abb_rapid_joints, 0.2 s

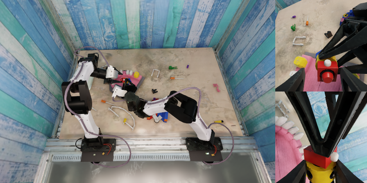R joints 66 128 73 50 51 -58, 348 144 143, 97 25 -6, 17 -45 88, 36. L joints 3 106 84 -66 61 110, 356 175 173, 7 -87 -49, -94 12 -33, 47. Camera -176 59 924, 50 1 -86, -1 -100 -2
T_ROB_R: MoveAbsJ [66.1,127.8,72.9,49.9,51.2,-57.9], vmax, fine, tool0;
T_ROB_R: g_MoveTo 35.9;
T_ROB_L: MoveAbsJ [2.7,106.1,83.8,-65.7,60.8,110.3], vmax, fine, tool0;
T_ROB_L: g_MoveTo 47.1;

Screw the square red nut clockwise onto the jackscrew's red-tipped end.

T_ROB_R: MoveAbsJ [65.5,126.7,70.7,53.4,51.0,-58.0], vmax, fine, tool0;
T_ROB_R: g_MoveTo 0.0;
T_ROB_L: MoveAbsJ [2.8,106.2,83.8,-65.3,60.9,105.8], vmax, fine, tool0;
T_ROB_L: g_MoveTo 47.9;
